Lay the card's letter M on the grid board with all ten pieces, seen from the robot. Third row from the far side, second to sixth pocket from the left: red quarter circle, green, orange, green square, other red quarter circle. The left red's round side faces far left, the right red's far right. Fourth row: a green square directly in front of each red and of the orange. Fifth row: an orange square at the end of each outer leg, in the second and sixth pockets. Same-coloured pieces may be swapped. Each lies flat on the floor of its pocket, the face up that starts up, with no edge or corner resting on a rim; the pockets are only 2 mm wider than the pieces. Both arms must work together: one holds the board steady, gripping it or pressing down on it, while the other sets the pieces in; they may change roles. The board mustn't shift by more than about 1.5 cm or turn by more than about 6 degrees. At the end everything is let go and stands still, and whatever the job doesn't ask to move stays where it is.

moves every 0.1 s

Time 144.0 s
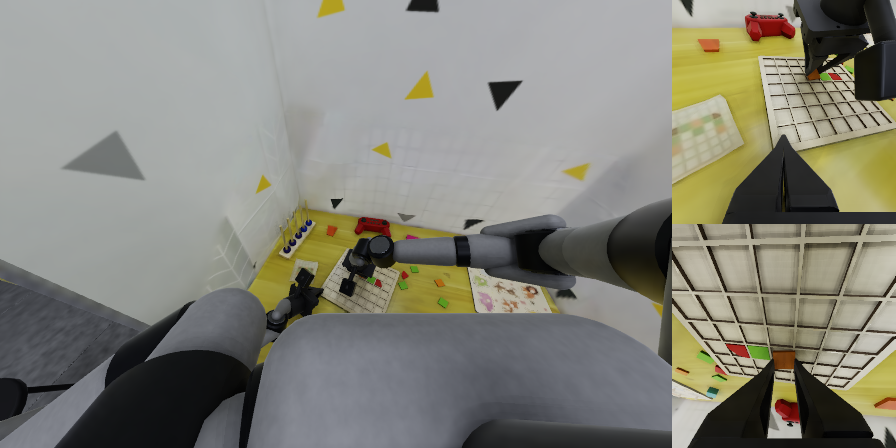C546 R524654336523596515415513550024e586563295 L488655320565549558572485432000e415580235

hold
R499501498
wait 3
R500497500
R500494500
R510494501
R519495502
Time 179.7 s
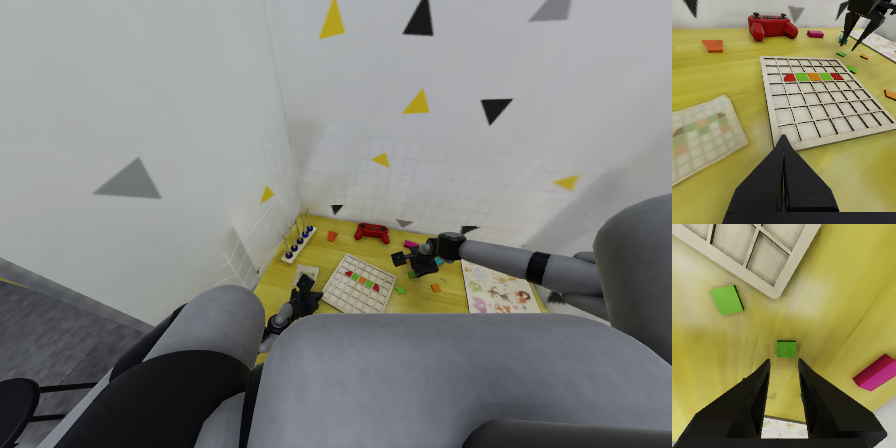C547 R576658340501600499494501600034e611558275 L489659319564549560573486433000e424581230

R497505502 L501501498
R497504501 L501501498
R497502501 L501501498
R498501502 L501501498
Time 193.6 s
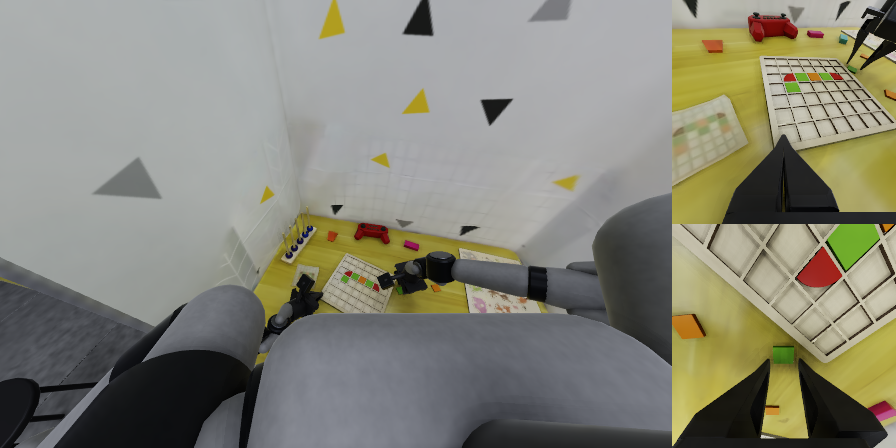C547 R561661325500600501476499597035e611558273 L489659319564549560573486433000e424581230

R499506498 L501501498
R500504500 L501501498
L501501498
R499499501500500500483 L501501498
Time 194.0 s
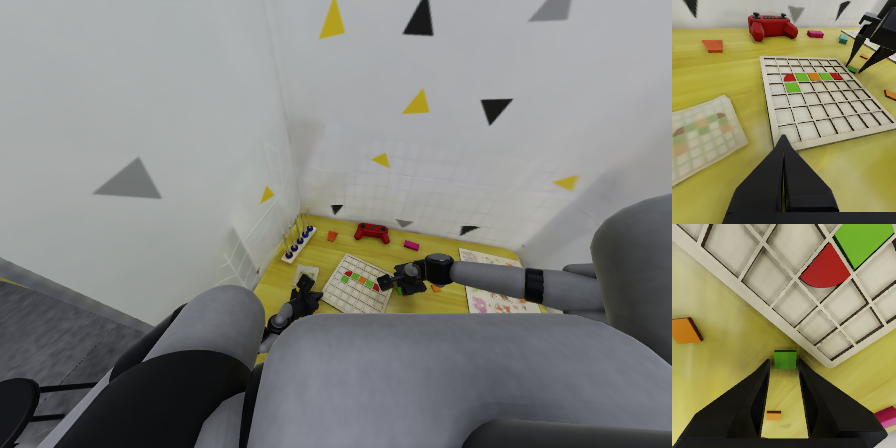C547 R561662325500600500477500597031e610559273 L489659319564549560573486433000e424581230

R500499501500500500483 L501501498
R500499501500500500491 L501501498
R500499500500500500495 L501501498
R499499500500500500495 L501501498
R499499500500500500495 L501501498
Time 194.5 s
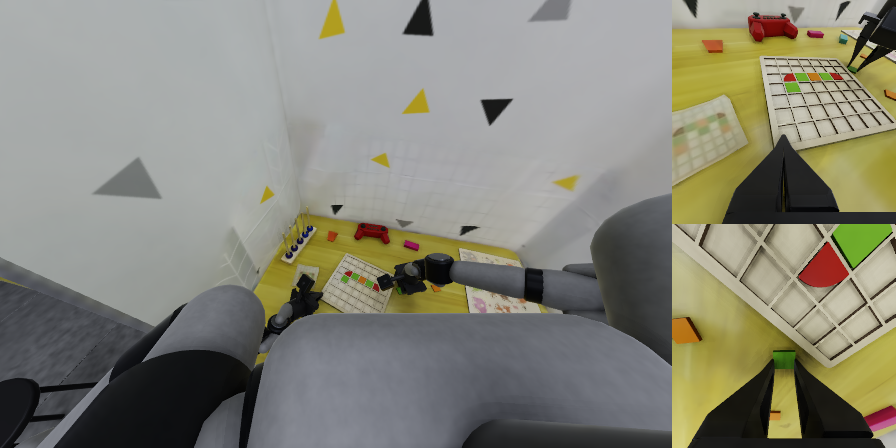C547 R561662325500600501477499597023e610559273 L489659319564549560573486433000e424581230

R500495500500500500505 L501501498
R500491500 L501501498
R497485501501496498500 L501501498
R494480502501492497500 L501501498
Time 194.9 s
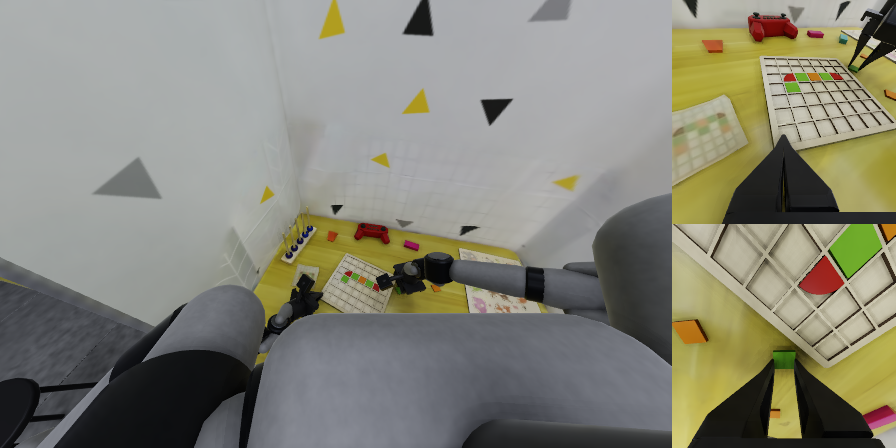C547 R559660324500600500474500597023e610558274 L489659319564549560573486433000e424581230

R488480505502487496500 L501501498
R484483509503484495500 L501501498
R476487508503482495500 L501501498
R471489509503482495500 L501501498
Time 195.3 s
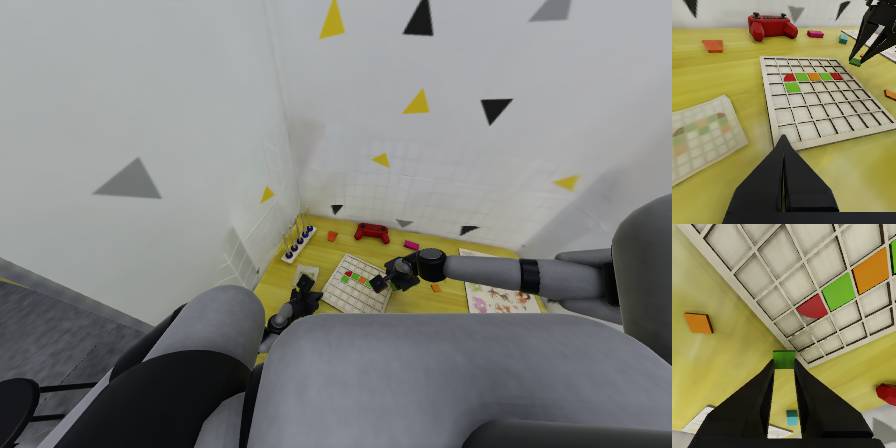C547 R552655326506600504454499589023e608556278 L489659319564549560573486433000e424581230

R473492509502482494500 L501501498
R476494509502482493500 L501501498
R475496508501482493500 L501501498
R473496507501482494500 L501501498
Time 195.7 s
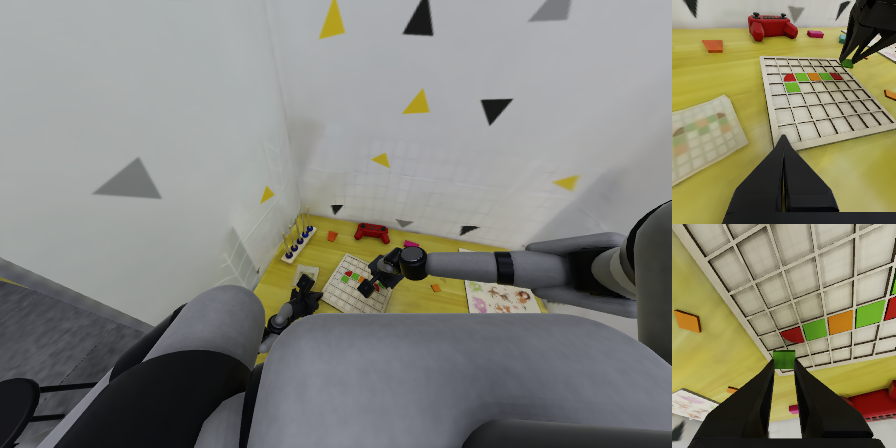C547 R542654328514599508433503575023e601557284 L489659319564549560573486433000e424581230

R474498507501483494500 L501501498
R476499506501483493500 L501501498
R485499504501489496500 L501501498
R486499503501491497500 L501501498
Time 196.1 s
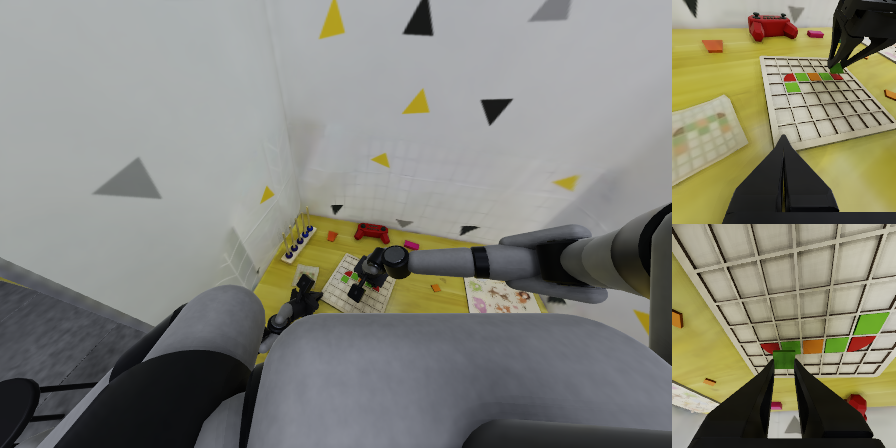C547 R533654329518598511421507561023e595559289 L489659319564549560573486433000e424581230

R488501503500490495500 L501501498
R488502501500490495500 L501501498
R487499501501492497500 L501501498
R493500501501496497500 L501501498
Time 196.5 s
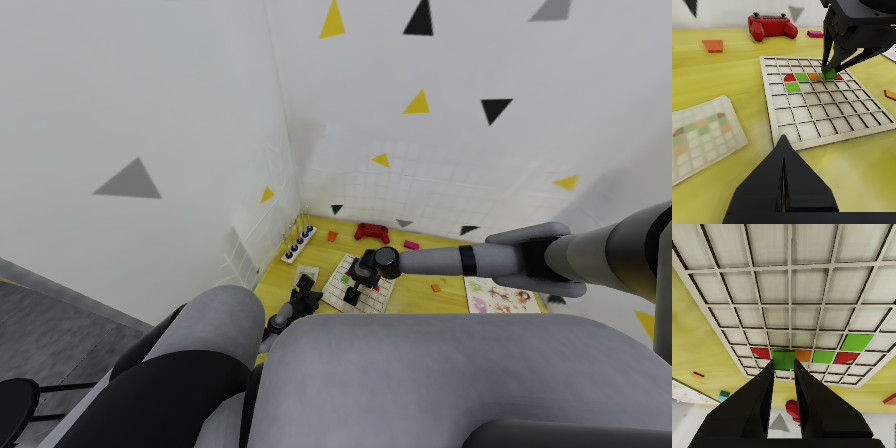C547 R529656329521597513415511552023e590560292 L489659319564549560573486433000e424581230

R496501500500498498500 L501501498
R495501499 L501501498
R496502499500498499500 L501501498
R497502499 L501501498
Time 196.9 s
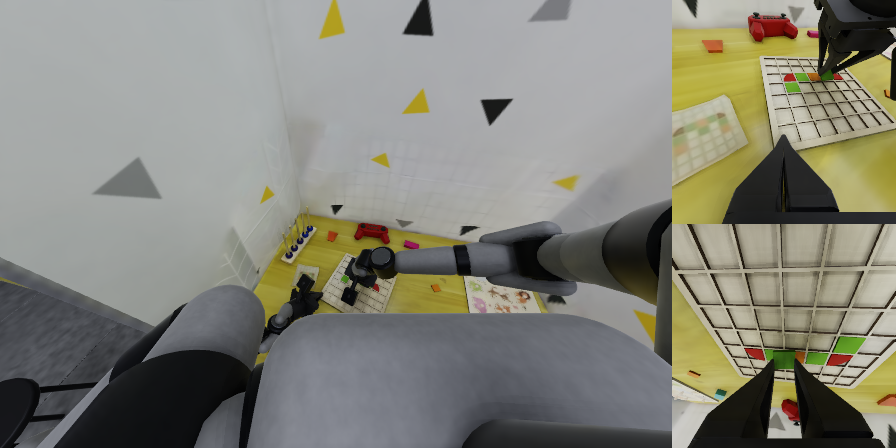C547 R527656330521597514415512551023e589561293 L489659319564549560573486433000e424581230

R496503498 L501501498
R497502497 L501501498
R499501497 L501501498
R502500498 L501501498
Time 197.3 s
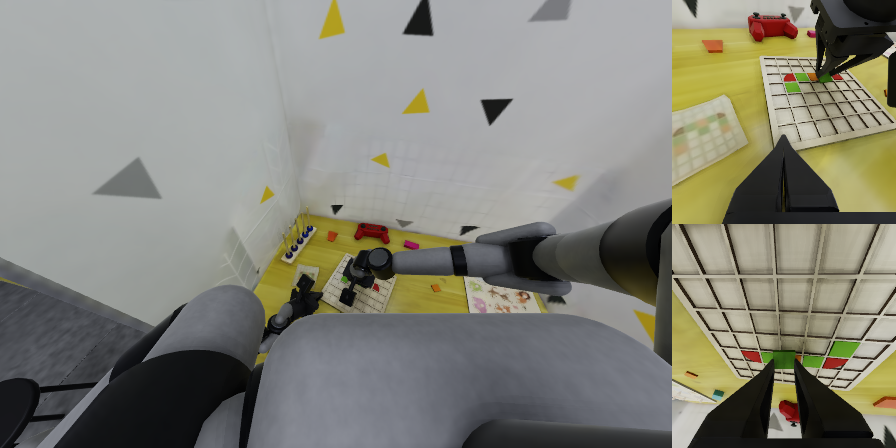C547 R525657330522597514414512550023e587561293 L489659319564549560573486433000e424581230

R502500498 L501501498
R502500498 L501501498
R502500498 L501501498
L501501498
L501501498
L501501498
R498501499 L501501498
R495503499 L501501498
R496503499 L501501498
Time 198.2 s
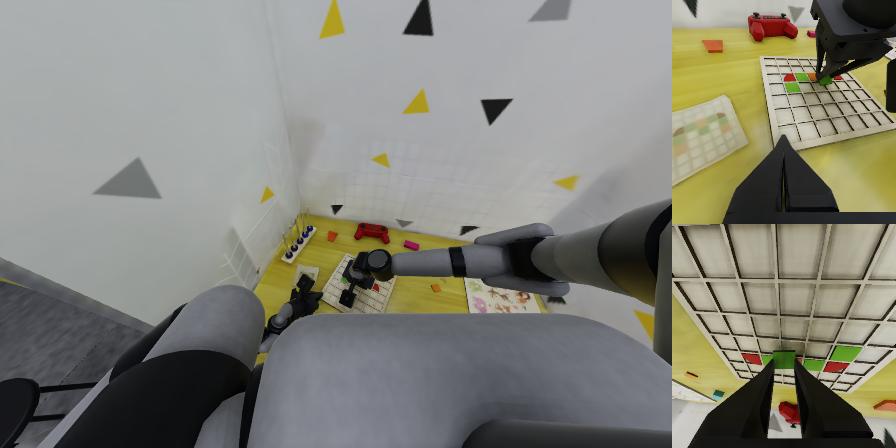C547 R525658329522596514414513549023e587562293 L489659319564549560573486433000e424581230

R496503499 L501501498
R497503500 L501501498
R497502500 L501501498
R498500500 L501501498
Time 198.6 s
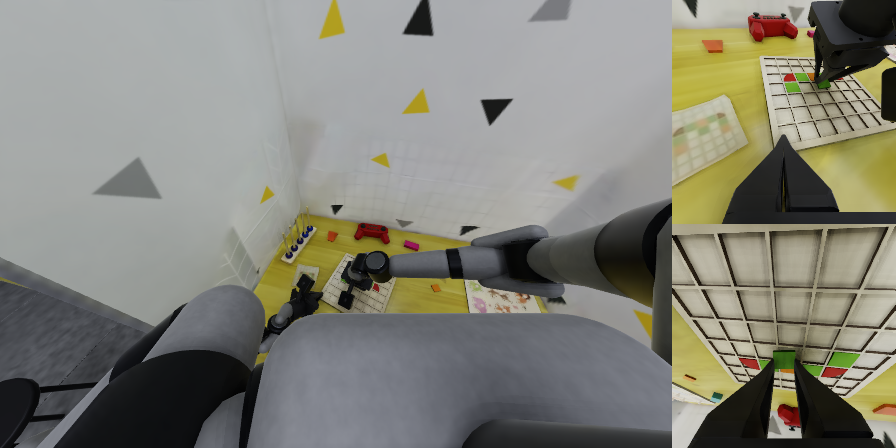C547 R524659328522596514414513549023e586563293 L489659319564549560573486433000e424581230

L501501498
L501501498
L501501498
L501501498
L501501498
L501501498
R497500500 L501501498
R495500500500499500500 L501501498
R494500499 L501501498
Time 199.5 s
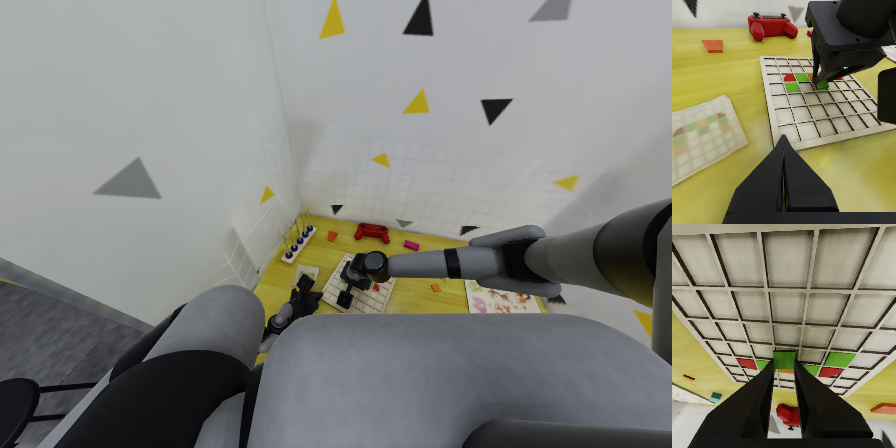C547 R523659329522596515414512549023e585563293 L489659319564549560573486433000e424581230

R494499498 L501501498
R495500498 L501501498
R496500498 L501501498
R496499499 L501501498
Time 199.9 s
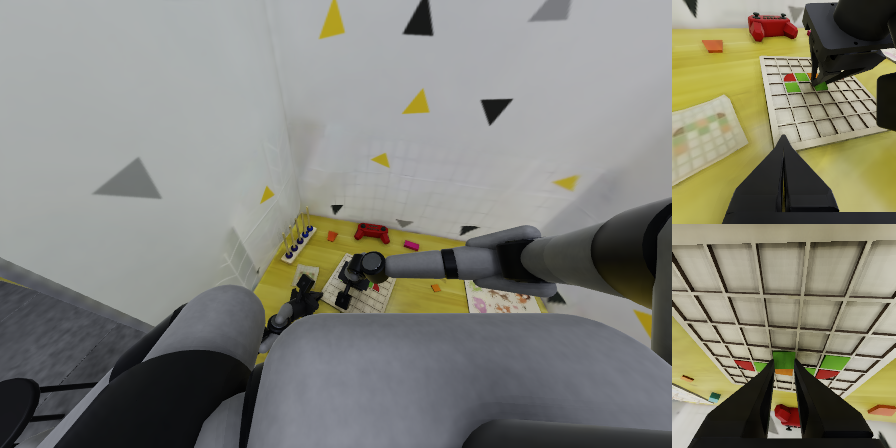C547 R522659328523596514414513549023e584564293 L489659319564549560573486433000e424581230

R497498499 L501501498
R497499499 L501501498
R497499499 L501501498
R497499499 L501501498
R497498499 L501501498
R497499499 L501501498
R498499499 L501501498
R498499499 L501501498
R498499499 L501501498
L501501498
L501501498
R499499500500500500514 L501501498
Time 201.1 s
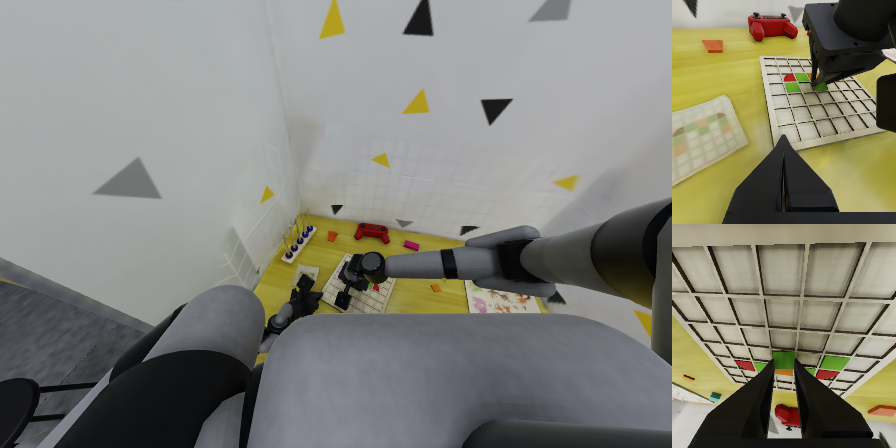C547 R522659328523596514414513549025e584564293 L489659319564549560573486433000e424581230

R499499500500500500508 L501501498
R500500500 L501501498 B500500500
R500500500 L501501498
L501501498
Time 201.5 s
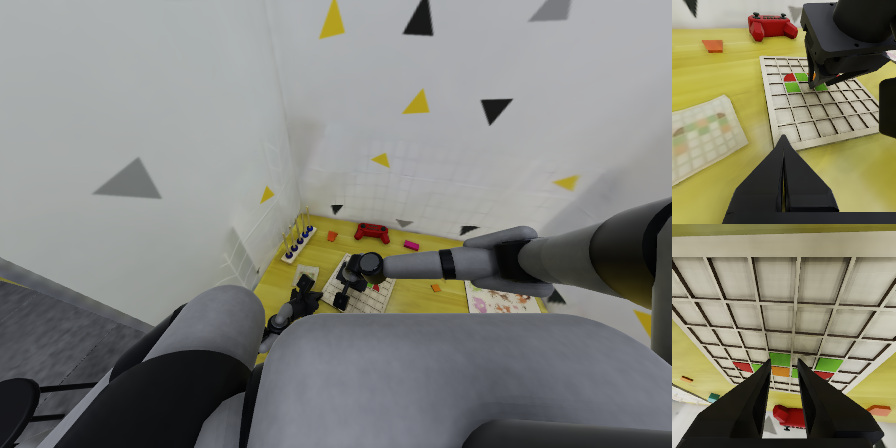C547 R520659328522596514414513549032e583564294 L489659319564549560573486433000e424581230

R503499501 L501501498
R504499501 L501501498
R505499501 L501501498
R504495501 L501501498
R504491502 L501501498
R508489496500500500504 L501501498
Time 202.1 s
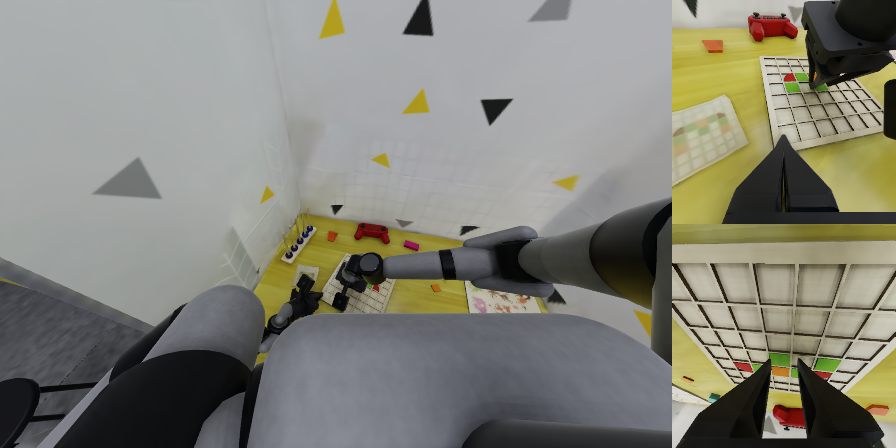C547 R520658327522597514413512548032e584564293 L489659319564549560573486433000e424581230

R513488491499501501500 L501501498
R522491483498502502500 L501501498
R528493477498503503500 L501501498
R527495478498503503500 L501501498
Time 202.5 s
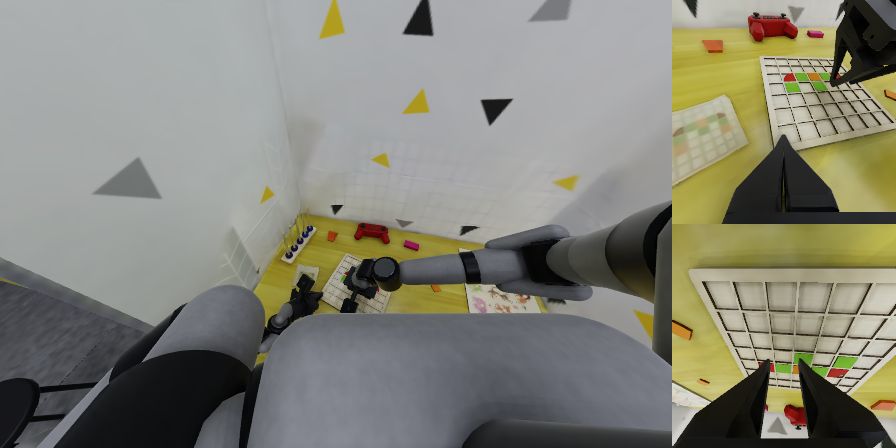C547 R527655319518598512414510549035e592560290 L489659319564549560573486433000e424581230

R527496479498503503500 L501501498
R526495479498503504500 L501501498
R529496473498503504500 L501501498
R523497482498503502500 L501501498
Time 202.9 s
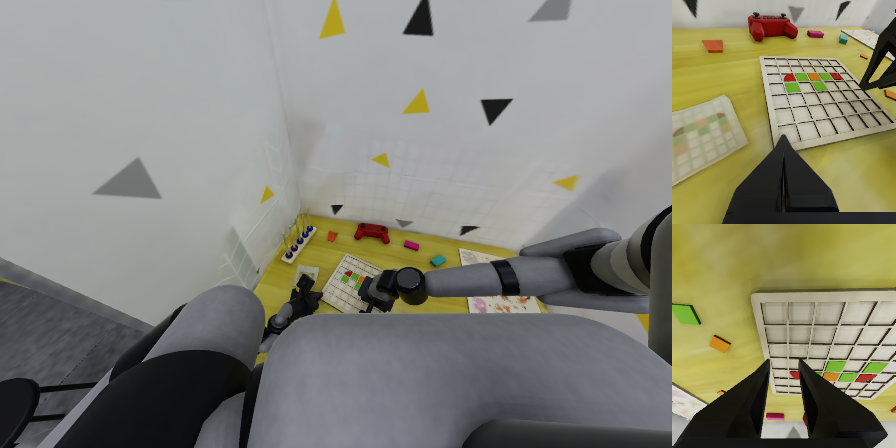C547 R536655309513599508415507551035e602555284 L489659319564549560573486433000e424581230

R522497484498502502500 L501501498
R522496481499502504500 L501501498
R527496474498503504500 L501501498
R524500479497502501500 L501501498
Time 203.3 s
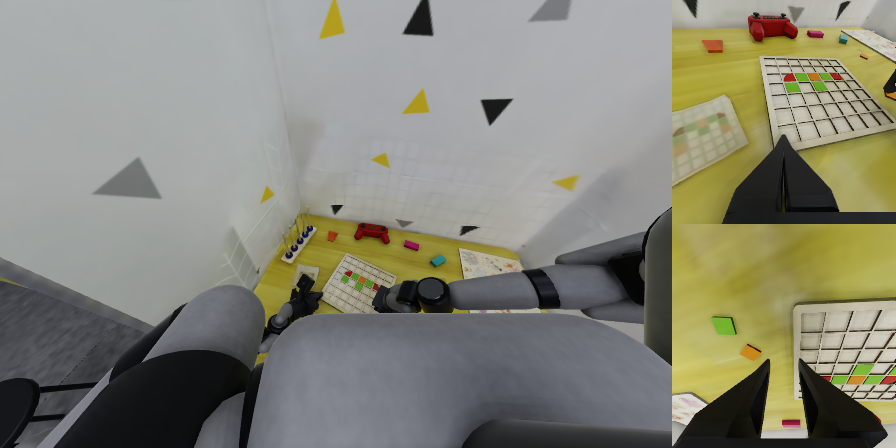C547 R544654301509599506416504554035e608549278 L489659319564549560573486433000e424581230

R520499482498502502500 L501501498
R520499478498502504500 L501501498
R525500472496502504500 L501501498
R523500480497503502500 L501501498
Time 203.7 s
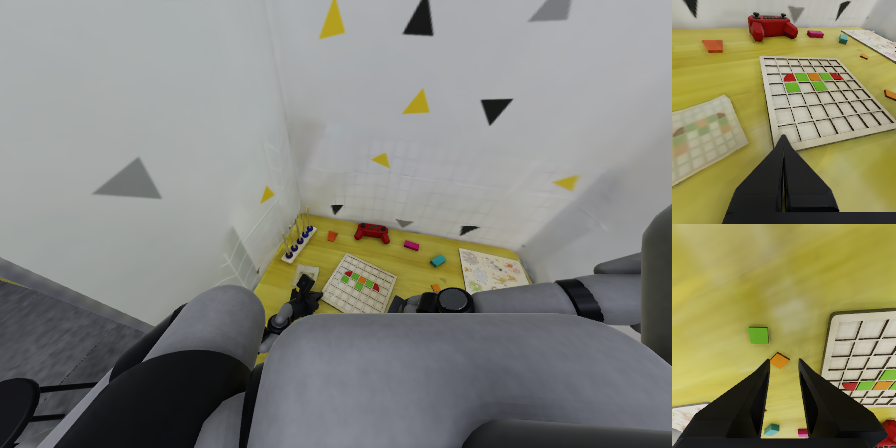C547 R552655293504600503417502555035e613544272 L489659319564549560573486433000e424581230

R515499485498502502500 L501501498
R511500486498501503500 L501501498
R511501486498501502500 L501501498
R511501490 L501501498
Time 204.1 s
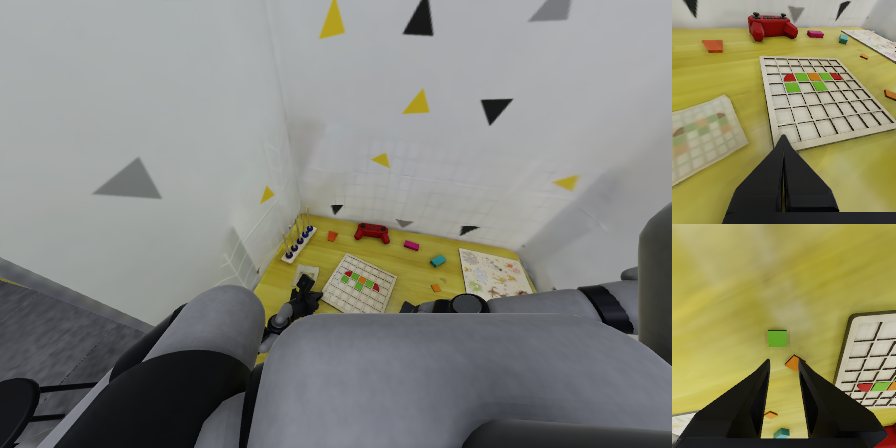C547 R556655289502600502417500556035e615541269 L489659319564549560573486433000e424581230

R506504492499501501500 L501501498
R504506496 L501501498
R502507497 L501501498
R503506498 L501501498
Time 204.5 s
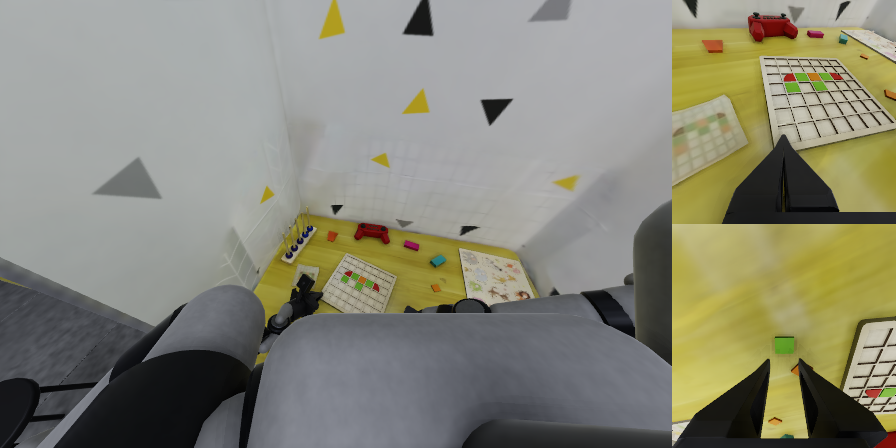C547 R557657286501600501418500557035e615542268 L489659319564549560573486433000e424581230

R501506499 L501501498
R499506500 L501501498
R499505500 L501501498
R500501502 L501501498
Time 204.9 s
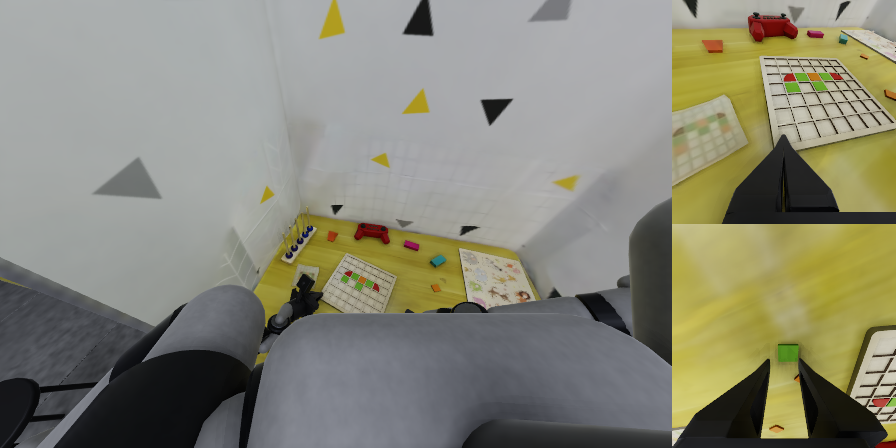C547 R557659285501600500418500557035e615543268 L489659319564549560573486433000e424581230

R500499503 L501501498
R500499503 L501501498
R501499503 L501501498
R500499503 L501501498
R501499503 L501501498
L501501498
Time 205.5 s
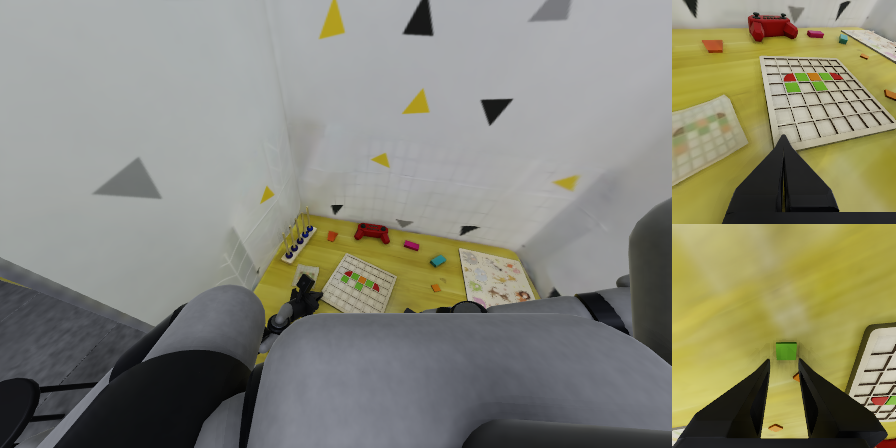C547 R557659286500600501418500557035e615543268 L489659319564549560573486433000e424581230

L501501498
L501501498
L501501498
R499500500 L501501498
R498500499 L501501498
R497502499 L501501498
R496504498 L501501498
R498506498 L501501498
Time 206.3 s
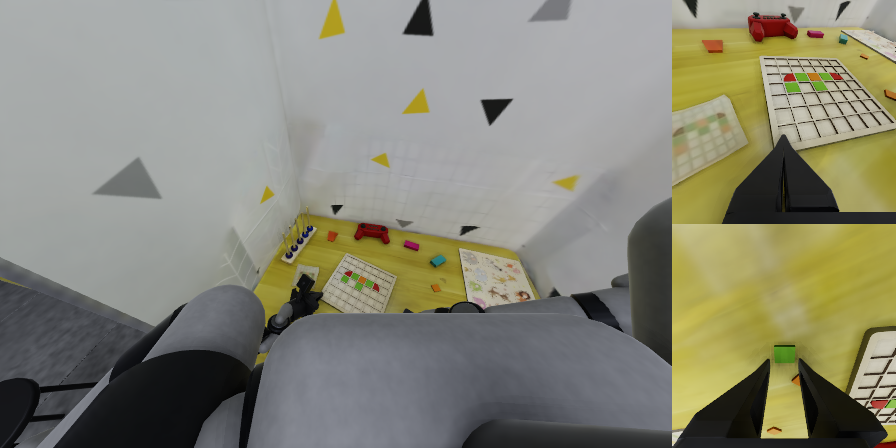C547 R556661285500600501418500557035e614545269 L489659319564549560573486433000e424581230

R499506499 L501501498
R499504500 L501501498
R498502500 L501501498
R498500499500501500483 L501501498
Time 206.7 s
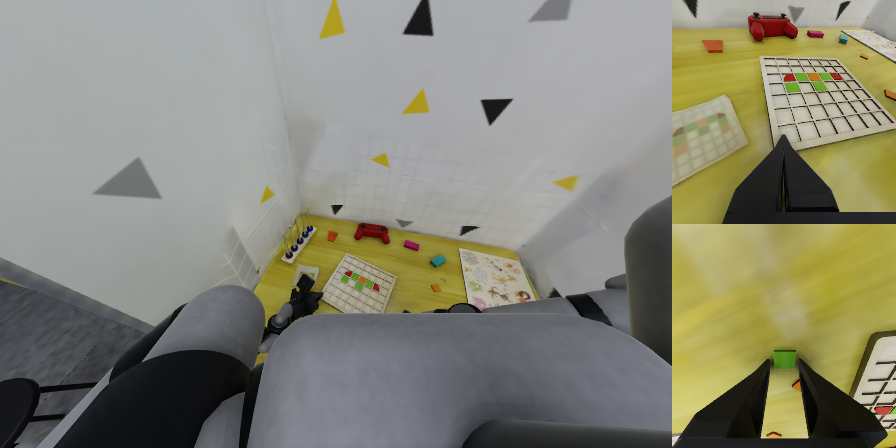C547 R556662285500600500418500557031e614546269 L489659319564549560573486433000e424581230

R500500500500501500483 L501501498
R500500500500501500491 L501501498
R499500499500500500495 L501501498
R500500498500500500495 L501501498
R500500499500500500495 L501501498
R500495499500500500505 L501501498
R500491499 L501501498
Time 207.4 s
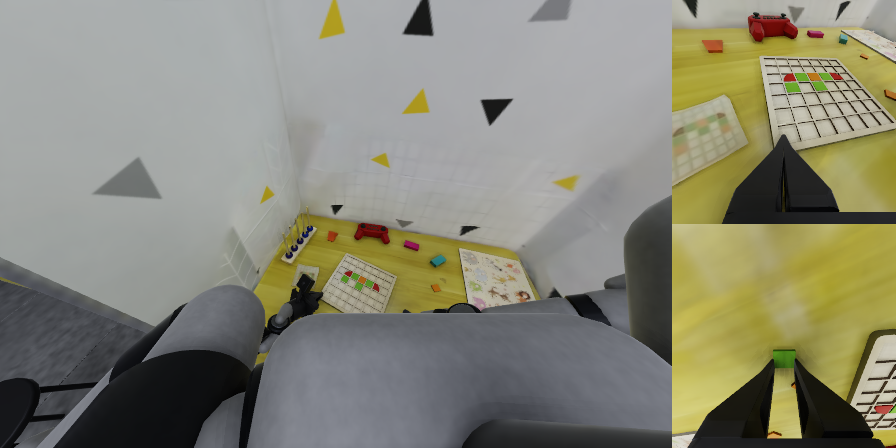C547 R556662286500600501418500557023e614546269 L489659319564549560573486433000e424581230

R500485506 L501501498
R499481509501500498500 L501501498
R498482523502499495500 L501501498
R496484532503498494500
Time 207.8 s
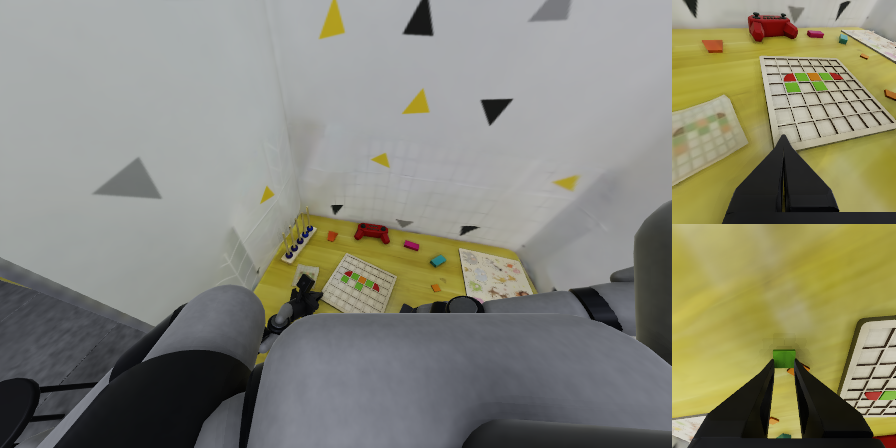C547 R556657290504600501418503556024e614544270 L489659319564549560573486433000e424581230

R493487531503498496500 L501501498
R491489535504498496500 L501501498
R491493534503497494500 L501501498
R490494538504497494500 L501501498
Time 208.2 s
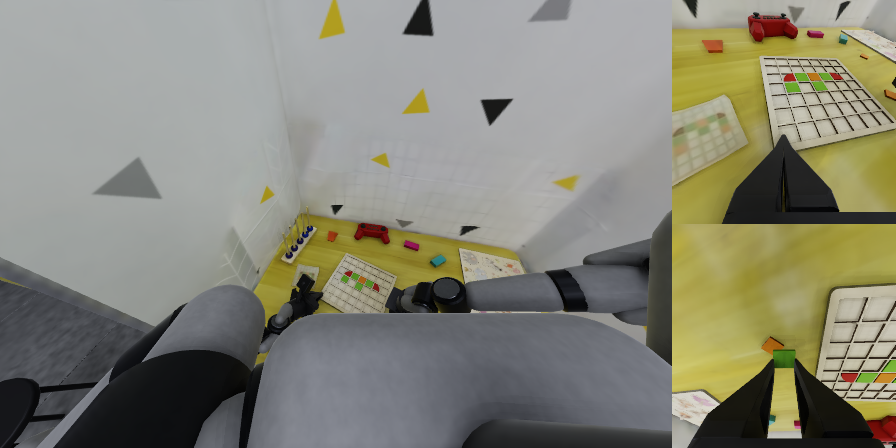C547 R552654302511599506416506554024e611545276 L489659319564549560573486433000e424581230

R492494528503498496500 L501501498
R491496526503498496500 L501501498
R490498530502498494500 L501501498
R487498534503498494500 L501501498
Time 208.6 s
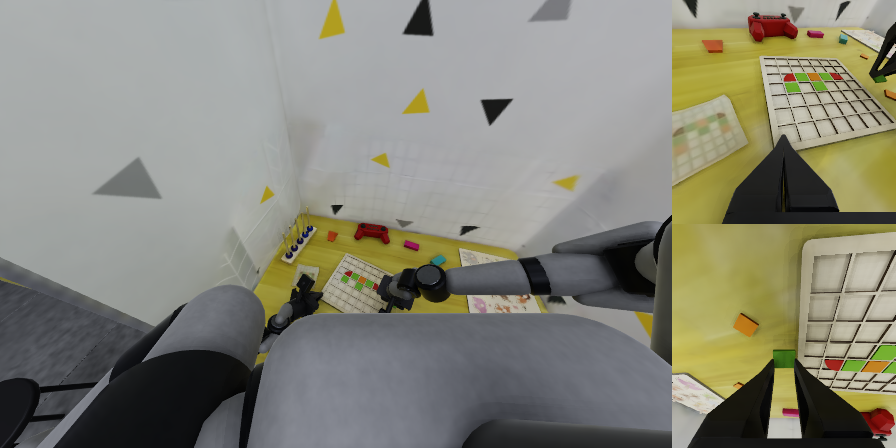C547 R549654314517598510416510553024e606549281 L489659319564549560573486433000e424581230

R488496528503498496500 L501501498
R489499517502497497500 L501501498
R490501513502498497500 L501501498
R489501513502498497500 L501501498
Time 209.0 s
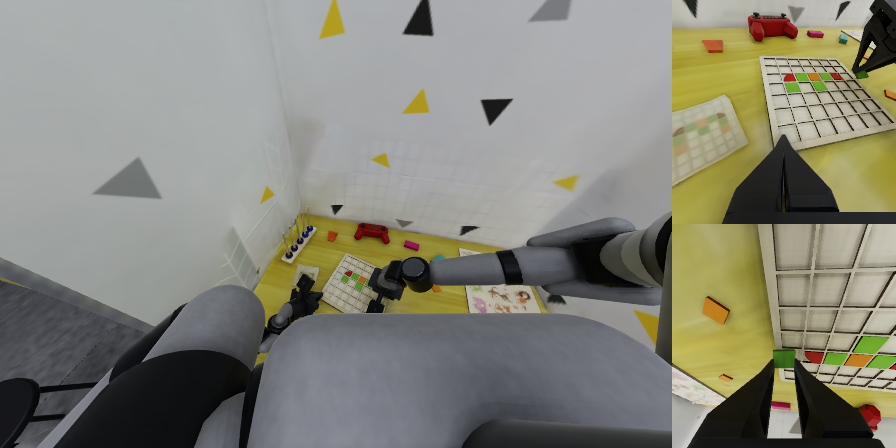C547 R544655320521597513415512551024e601552286 L489659319564549560573486433000e424581230

R491500511502498498500 L501501498
R493500506 L501501498
R494501502 L501501498
R494502500 L501501498
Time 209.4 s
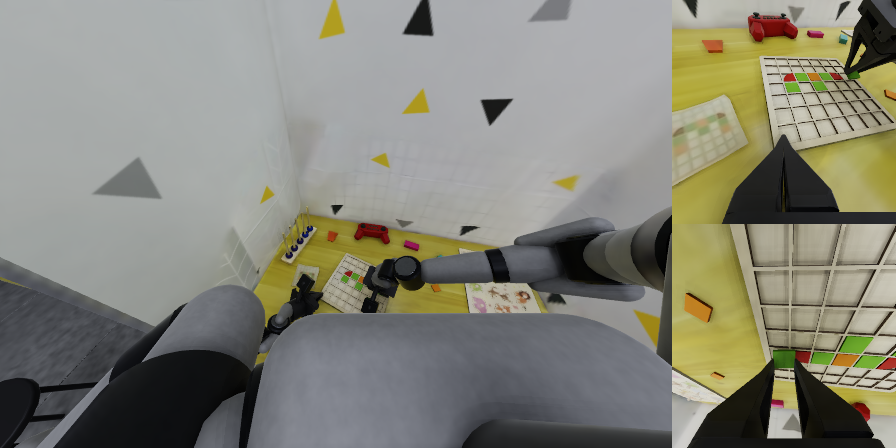C547 R541656322522597514414512550024e598554288 L489659319564549560573486433000e424581230

R495501499 L501501498
R495501499 L501501498
R495502499 L501501498
R497501500 L501501498
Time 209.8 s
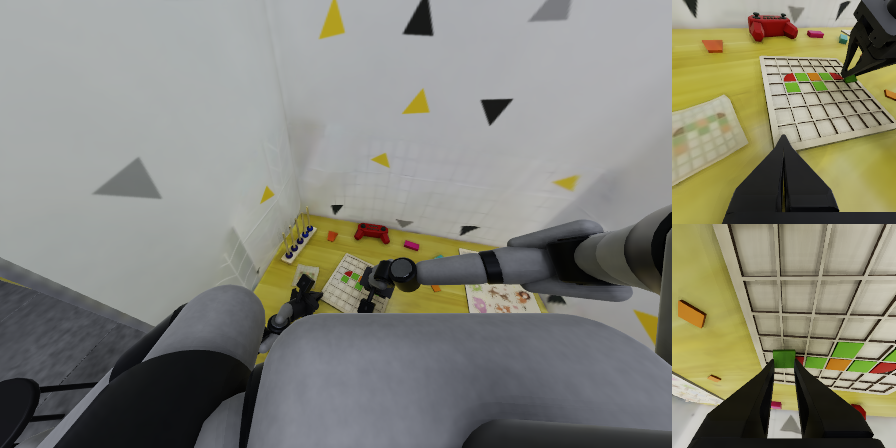C547 R538657322521597514414511550024e597555288 L489659319564549560573486433000e424581230

L501501498
L501501498
L501501498
L501501498
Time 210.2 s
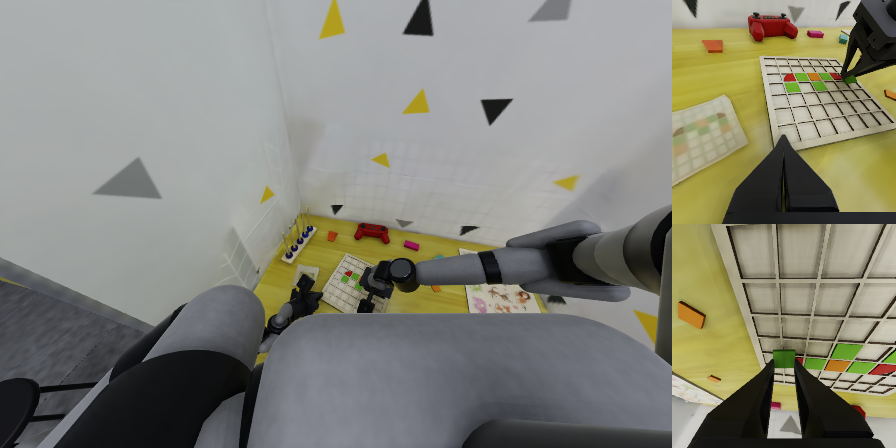C547 R538657322522597514414512550024e597556288 L489659319564549560573486433000e424581230

L501501498
L501501498
L501501498
R498501500500499499500 L501501498
R495503501 L501501498
R495502500500498500500 L501501498
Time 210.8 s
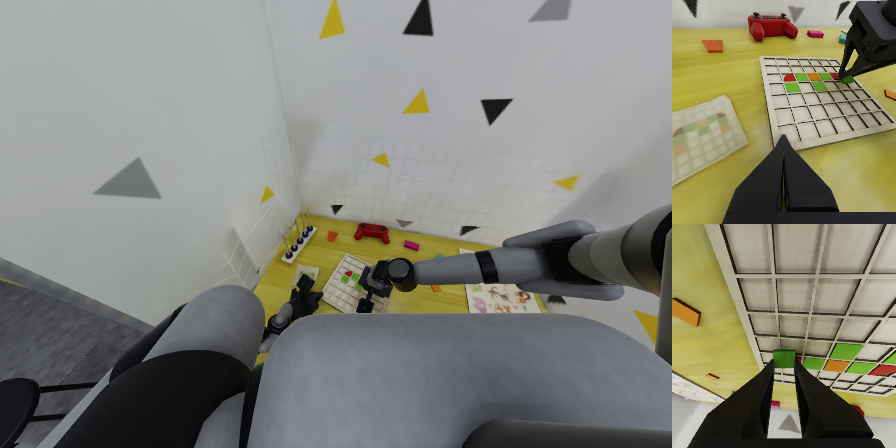C547 R538658323523596515414513550024e596556289 L489659319564549560573486433000e424581230

R495502498 L501501498
R496503499 L501501498
R496502499 L501501498
R497501498 L501501498
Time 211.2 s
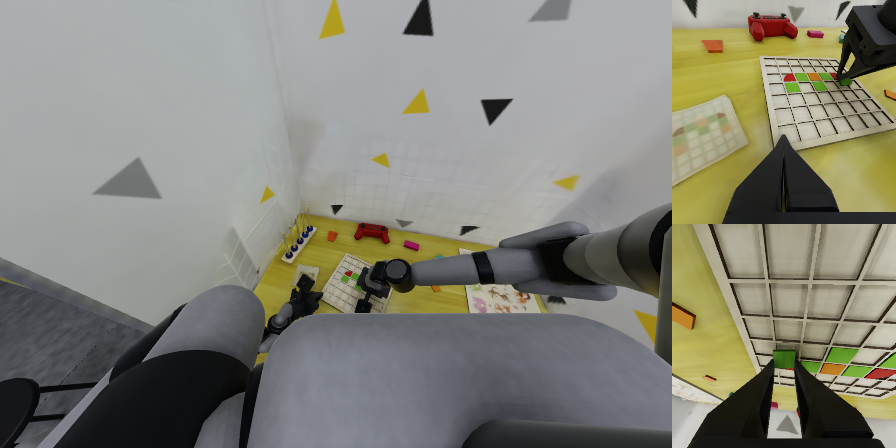C547 R537658323523596516414512549024e595557289 L489659319564549560573486433000e424581230

L501501498
L501501498
L501501498
L501501498
L501501498
L501501498
L501501498
R499500499 L501501498
R497500498 L501501498
R495500497 L501501498
R495500497 L501501498
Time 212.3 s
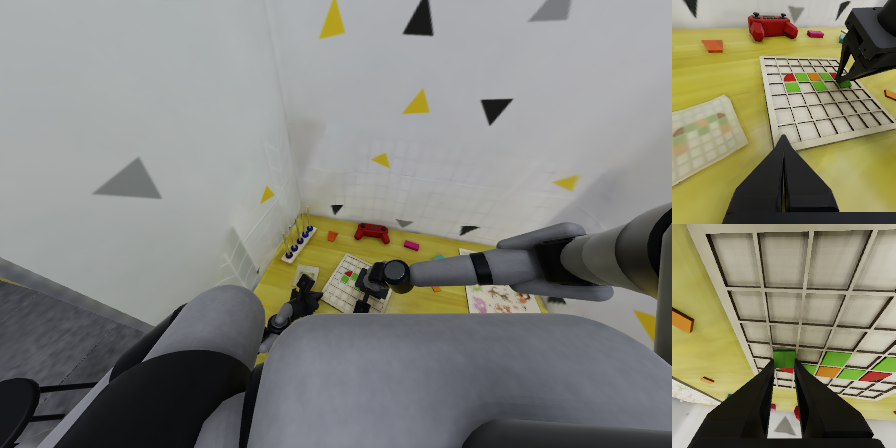C547 R535659322522596515413512548024e594558289 L489659319564549560573486433000e424581230

R496500497 L501501498
R497499498 L501501498
R497499499 L501501498
R498499499 L501501498
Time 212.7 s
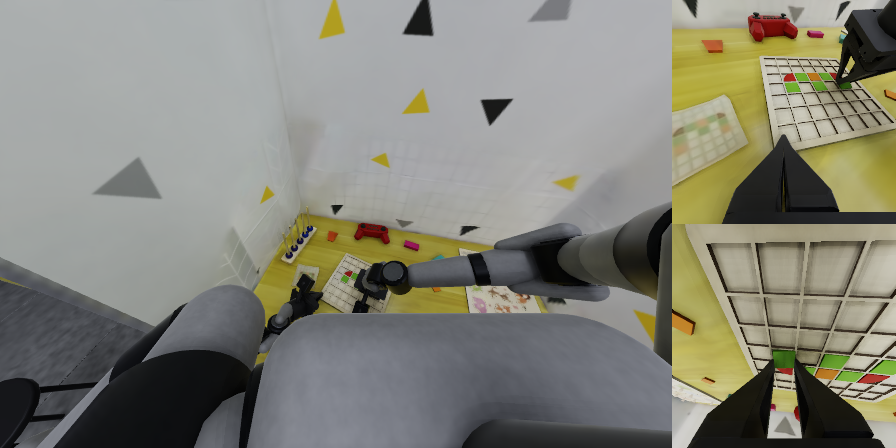C547 R535659321523596515414513549024e594558290 L489659319564549560573486433000e424581230

R498499499 L501501498
R498499499 L501501498
R498499498 L501501498
R498499499 L501501498
R498499499 L501501498
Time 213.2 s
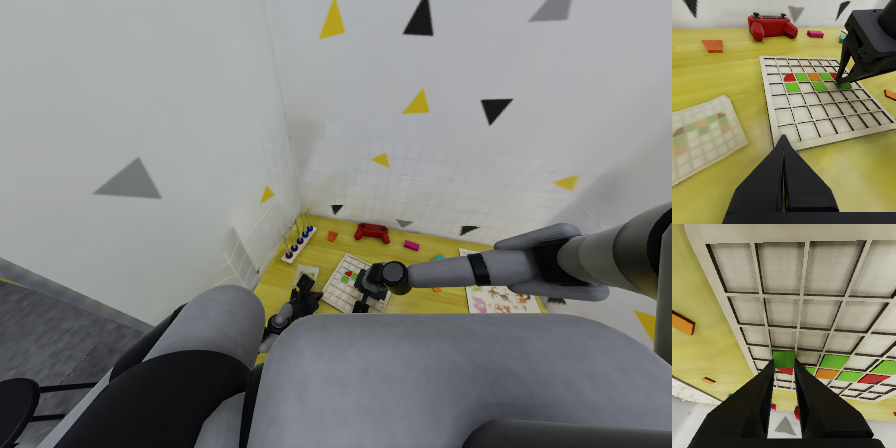C547 R535659321523596515414513549024e593558290 L489659319564549560573486433000e424581230

R498499499 L501501498
R499499499 L501501498
L501501498
R500499499500500500514 L501501498
R500500499500500500508 L501501498
L501501498
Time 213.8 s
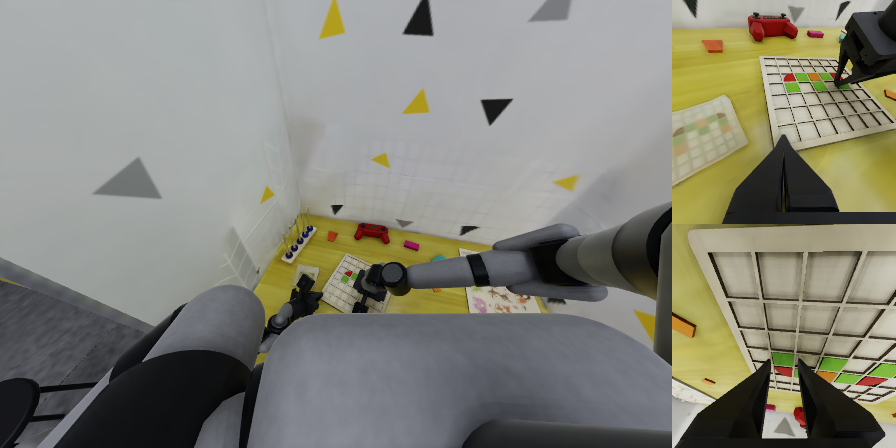C547 R534659321523596515414513549033e593559290 L489659319564549560573486433000e424581230

R502498502 L501501498
R502498502 L501501498
R502498502 L501501498
R502494502 L501501498
R502491502 L501501498
R508489501500502501504 L501501498
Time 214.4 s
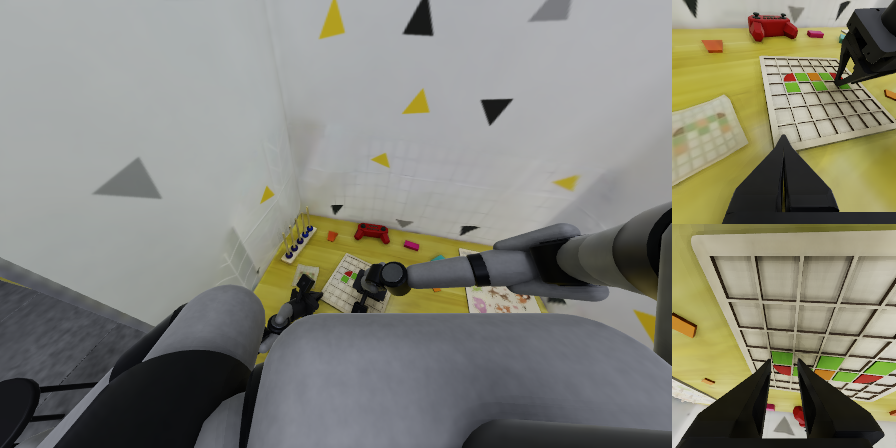C547 R534658321522596515413512549032e594558289 L489659319564549560573486433000e424581230

R516488502500505501500 L501501498
R530491504500511503500 L501501498
R537493505500515505500 L501501498
R530495505501512504500 L501501498
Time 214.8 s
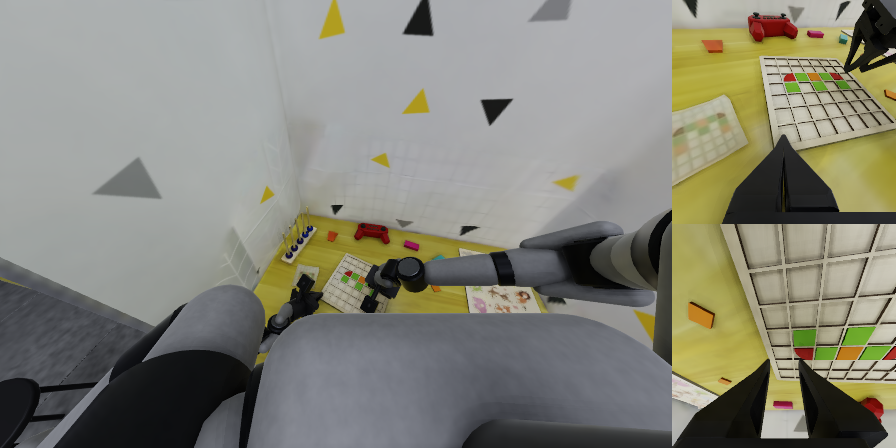C547 R544655322520597513420508560035e601553285 L489659319564549560573486433000e424581230

R529496502500512504500 L501501498
R529496501499514506500 L501501498
R525496503500511504500 L501501498
R531499500499511503500 L501501498
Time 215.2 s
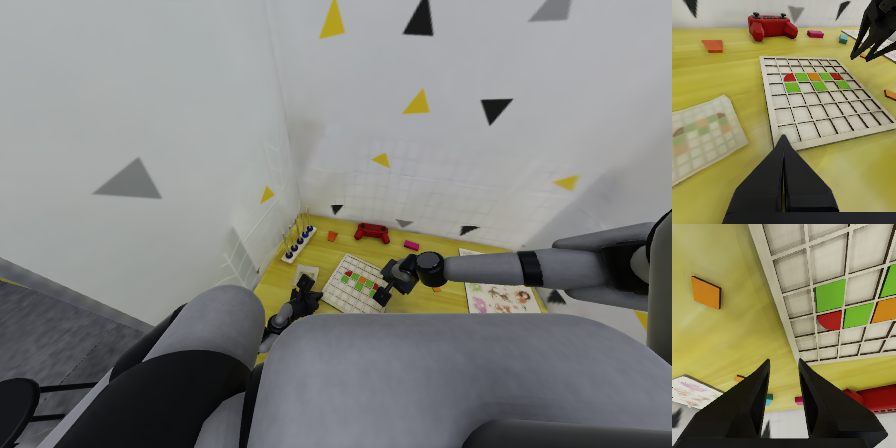C547 R555654324516598511430503572035e607549281 L489659319564549560573486433000e424581230

R531500499498514505500 L501501498
R525499501499511503500 L501501498
R528499500499511503500 L501501498
R530500500498514506500 L501501498
